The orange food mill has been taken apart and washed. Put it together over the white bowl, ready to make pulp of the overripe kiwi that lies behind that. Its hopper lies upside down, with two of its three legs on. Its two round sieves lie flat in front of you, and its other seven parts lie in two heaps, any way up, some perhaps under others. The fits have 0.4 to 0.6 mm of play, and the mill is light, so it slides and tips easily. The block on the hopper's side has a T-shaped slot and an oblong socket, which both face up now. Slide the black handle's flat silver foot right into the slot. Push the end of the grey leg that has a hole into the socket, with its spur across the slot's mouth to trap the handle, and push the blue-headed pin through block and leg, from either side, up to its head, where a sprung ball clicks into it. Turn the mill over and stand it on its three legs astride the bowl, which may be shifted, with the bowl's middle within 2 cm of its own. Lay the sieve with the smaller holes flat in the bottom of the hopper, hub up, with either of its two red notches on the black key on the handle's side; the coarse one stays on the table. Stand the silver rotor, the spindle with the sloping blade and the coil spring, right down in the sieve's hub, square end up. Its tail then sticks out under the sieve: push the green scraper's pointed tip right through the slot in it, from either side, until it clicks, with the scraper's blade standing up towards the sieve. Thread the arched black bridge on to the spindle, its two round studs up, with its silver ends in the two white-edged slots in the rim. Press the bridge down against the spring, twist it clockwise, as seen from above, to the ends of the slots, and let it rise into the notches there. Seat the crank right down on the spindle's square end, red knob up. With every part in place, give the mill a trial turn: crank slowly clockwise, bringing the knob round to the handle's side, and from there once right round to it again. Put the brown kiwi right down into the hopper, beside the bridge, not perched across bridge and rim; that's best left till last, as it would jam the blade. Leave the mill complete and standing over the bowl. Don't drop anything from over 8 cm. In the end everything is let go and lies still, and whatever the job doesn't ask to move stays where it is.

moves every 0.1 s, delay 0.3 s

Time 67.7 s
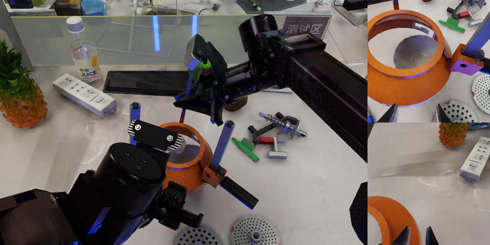C550 R499609353413548505512512599014 L494613312530566569591501459032

R500502503 L480517502506485498500
R500502503 L478519502507484498500
R500502503 L479520502506485498500
R500502503 L480519502507486498500
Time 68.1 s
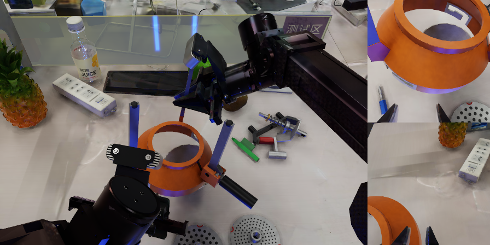C550 R499609353413548505512511599014 L486621312517564575597502476032

R500503502 L483518503507487498500
R500503501 L484517502506488498500
L487512502506490498500
L491506502505493498500
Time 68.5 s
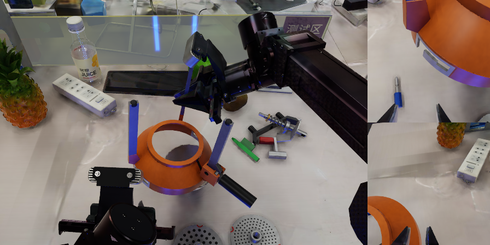C550 R499609354413549506513511599014 L478630312504559581600502493032

L493505503504495499500
L494505503503495499500
L494506502503495500500
L494505502503495500500
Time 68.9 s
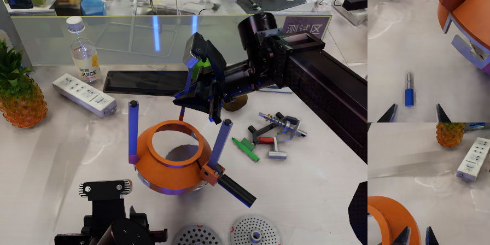C550 R499609354413549506513511599014 L474635312497555584600501503032

L493505501503496500500
L494504501503496499500
L494504502503495500500
L495502502503496500500
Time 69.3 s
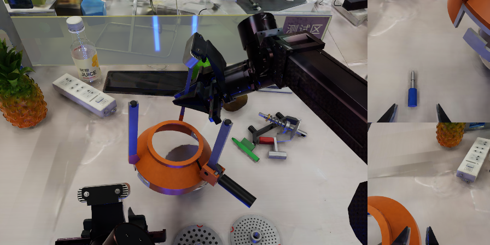C550 R499609354413549506513511599014 L473638312494553584600501507032

L496500501502497500500
L497498501
L498498501
L498499501
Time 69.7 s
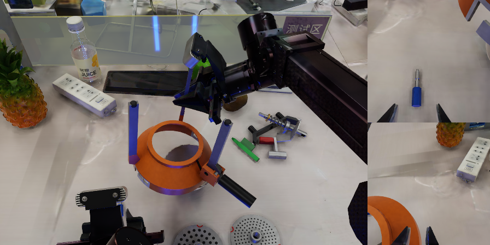C550 R499610354413549506513511599014 L471640312491552585599500510032

L498499501
L498498501
hold
hold
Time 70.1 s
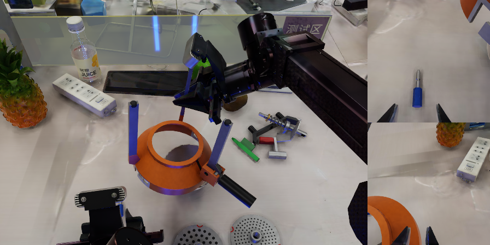C550 R499610354413549506513511599014 L471640312490551585599500511032

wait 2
L500505503500500500505
L499510506500500500505
L498520511500499500505
L498526514
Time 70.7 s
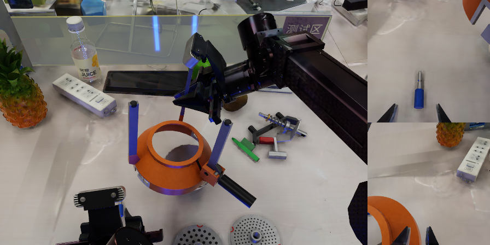C550 R499610354413549506513511599014 L471640313490551586599500512033

L499525513500500500500
L501520510
L502516507
L502513505
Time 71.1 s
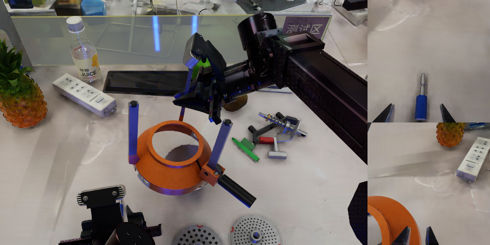C550 R499610354413549506513511599014 L469647317487550586599500515038

L503508503
L503505501
L503503500499502500461
L502503499499502500461
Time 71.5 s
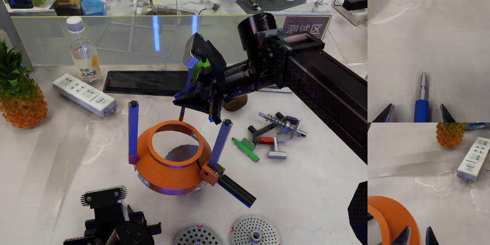C550 R499610354413549506513511599014 L469652320486549586599500516038

L502503499499502500475
L502503499499502500489
L501503499499501500489
L501503499499501500489
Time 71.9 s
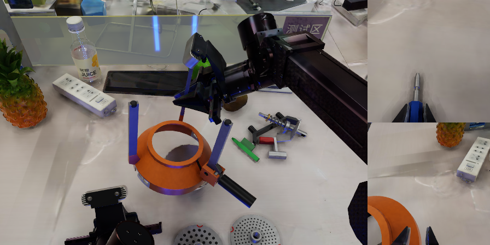C550 R499610354413549506513511599014 L469652320487549586599499515011

R499499501501500500490 L501503499
R498498501502500501490 L501503499
R493494506506499503490 L500502498
R488488511510499505490 L500501498
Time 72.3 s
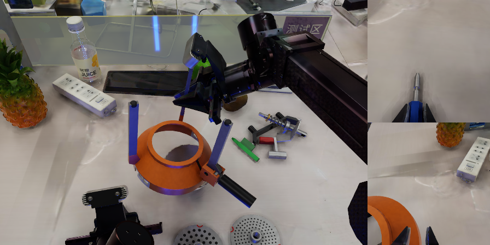C550 R499610354413549506513511599014 L469652320488549586599499515011

R488487510510499505490 L501491498
R492490507507499504490 L501481498
R497495503503499502490 L501471493500503500490
R499496501 L502465490501506499490
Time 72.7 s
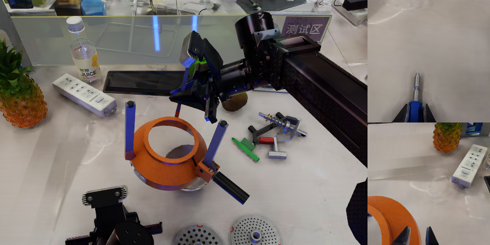C550 R496608357412546509513504599014 L469652320488549586599499514011

R499496500 L505469483500513499490
R499496499 L508473478500517499490
R499496499 L513475480500520499490
R499497499 L517474484501521498490
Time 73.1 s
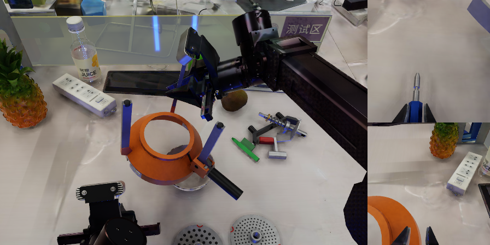C550 R495607358411544511512500599014 L470643317495551586600498507011

R499497499 L521474489500521498490
R499497499 L523474493500520498490
R500497500 L527474499500520498490
R500498500 L531472503501520497490
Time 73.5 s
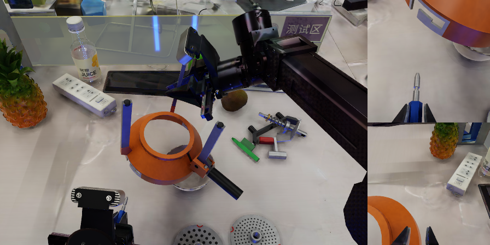C550 R495607358411544511512500599014 L476635309520553583598495480012

L533473508501519497490
L530475510501517498490
L525480509501514498490
L520485509502509499490
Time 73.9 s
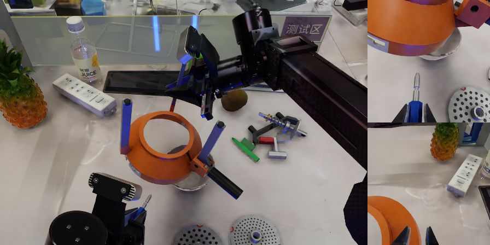C550 R495607358410543510512500599014 L486627307542554573589491455012

L516487511502506499490
L513488512502503499490
L510488510502502498490
L508490508502502499490
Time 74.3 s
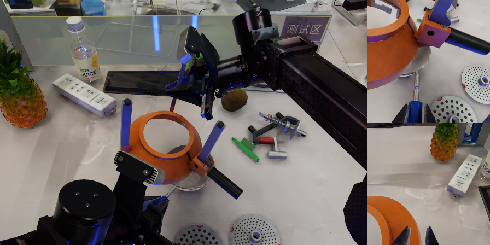C550 R495607358410543510512500599014 L495622310555554564580489441012

L506490508502501499490
L506491509
L506491510503499498490
L505492510503499499490
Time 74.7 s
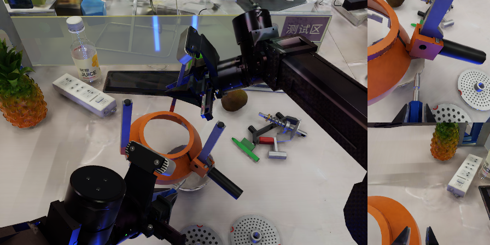C550 R495607358410543510512500599014 L498621312557554562578489438012

L504490509503499498490
L503489507503499498490
L502490506503499498490
L501491505503499498490
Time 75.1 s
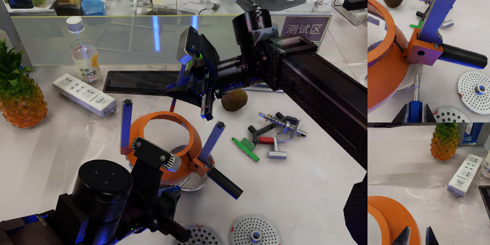C550 R495607358410543510512500599014 L500622314557555561577489437012

L501491505503499498490
L501490505503499498490
L501491505503498499490
L501492504503499499490
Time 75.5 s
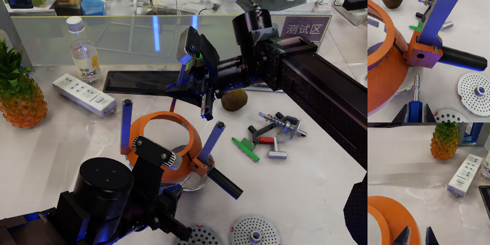C550 R495607358410543510512500599014 L500621314558555561577489437012

L501494503
L500496501
L500498500
hold
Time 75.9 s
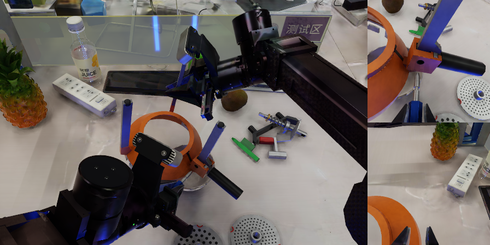C550 R495607358410543510512500599014 L501620315558553562577489437012

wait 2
L503499501500499500490
L506499501501498499490
L507500501500497499490
L504503501
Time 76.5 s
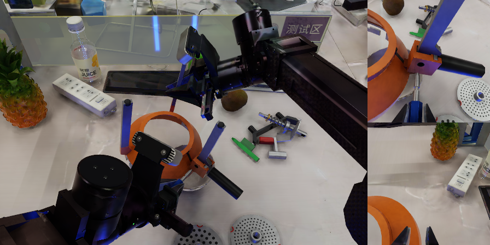C550 R495607358410543510512500599014 L501619316558552563577489437012

L501502501
L501503503
L502503505
L503503507
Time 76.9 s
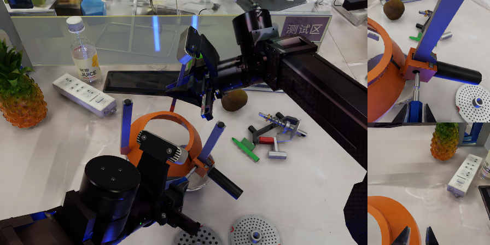C550 R495607358410543510512500599014 L503618316557551564578490439012

L502503505
R498500498 L503503506
R497501497 L504503507
R497501497 L503502508
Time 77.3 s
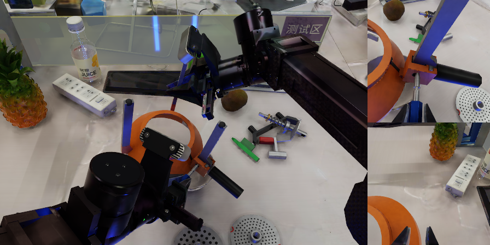C550 R495607358410543511512499599014 L504618317557551564578490439012

R497500497 L500500500500500500490
R498500497 L500500500
R498500497
L500500502
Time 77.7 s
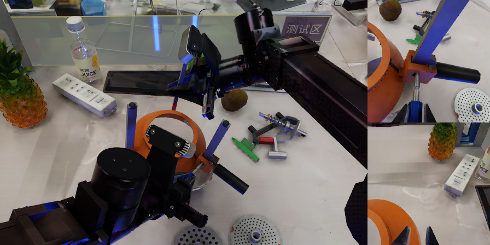C550 R495607359411543512512498599014 L506619318558551563577489438012

L499500502
L499500502
L499501500
L498501497500500500490
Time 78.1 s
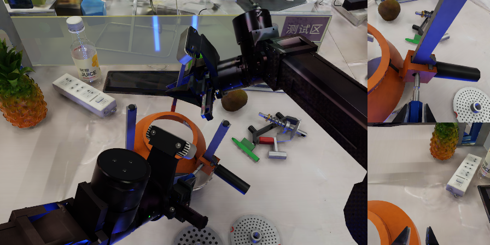C550 R495607358411544511512499599014 L506618318558551563577489437012

L498502497501497499490
L499503498502495498490
R502500503 L499504499503493498490
R504501505 L499506499503492497490
